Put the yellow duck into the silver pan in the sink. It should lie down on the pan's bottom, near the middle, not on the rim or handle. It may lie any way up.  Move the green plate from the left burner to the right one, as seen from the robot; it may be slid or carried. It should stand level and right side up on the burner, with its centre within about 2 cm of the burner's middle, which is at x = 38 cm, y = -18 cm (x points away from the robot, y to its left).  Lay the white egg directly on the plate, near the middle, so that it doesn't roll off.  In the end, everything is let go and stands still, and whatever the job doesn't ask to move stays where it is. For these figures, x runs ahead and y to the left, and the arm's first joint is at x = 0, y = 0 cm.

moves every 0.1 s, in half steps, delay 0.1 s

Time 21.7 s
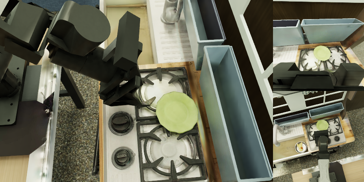C563 R497614307581559493494497400047

hold
hold
hold
hold
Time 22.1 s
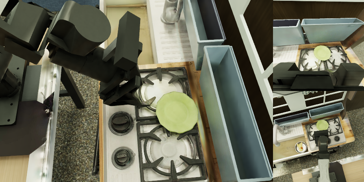C563 R497614307580559493494497400048

R531502501498498502505
R559506502499496506505
R575510501499494508500
R580514506499494508500
R581516510501492508500
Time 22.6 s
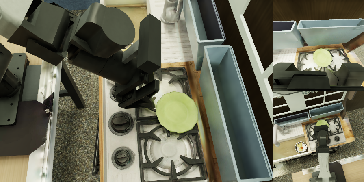C563 R507616306578563495495497400052

R569516510501492508500
R552530509502494510500
R536542510500494512500
R518556511501496516500
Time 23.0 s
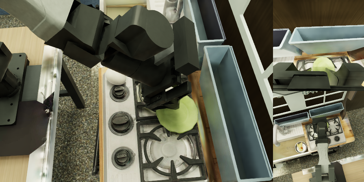C563 R518618306576565497498498400052

R506562511501496518500
R492548510501496516500
R487534506500498514500
R489518504499498508500
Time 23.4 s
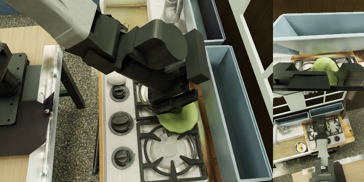C563 R518624306572570498499498400052

R488518502501498508500
R487520494501498508500
R483518487501498508500
R477518474501498508500
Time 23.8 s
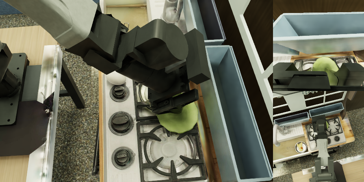C563 R518624306571570499500498400052

R470518459502500510500
R465516441499500508500
R462514434499500508500
R455516421497502509500
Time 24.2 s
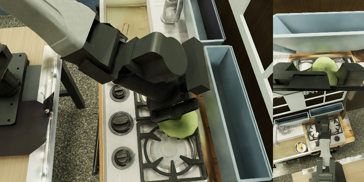C563 R517623300572569501502500400052

R452518415498502511500
R457520439500500510500
R467518463501496508500
R479514485501494506500
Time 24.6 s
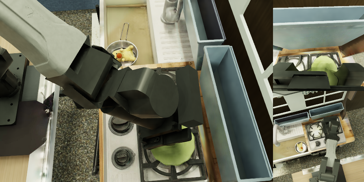C563 R513624287572570498498499400052

R484512491501496506500
R492498487498498500500
R498484486495500495500
R492456491492502487500
